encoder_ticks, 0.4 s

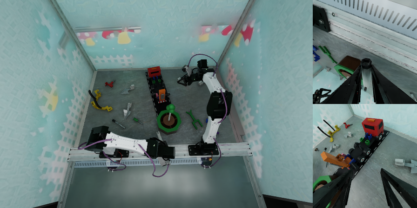R joints 1 116 100 -46 -46 -33, 477 -180 168, 31 72 -62, 77 -57 -28, 61. L joints -98 92 64 -49 -20 65, 14 -26 85, 31 -26 -91, -28 89 -35, 21. Camera -148 6 953, 48 0 -88, -2 -100 -1
2054,3372,3188,1520,1522,1669,61,938,3096,2776,1493,1820,2791,21

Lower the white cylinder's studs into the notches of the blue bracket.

2054,3372,3188,1520,1522,1669,60,980,3127,3041,1409,1935,2829,0
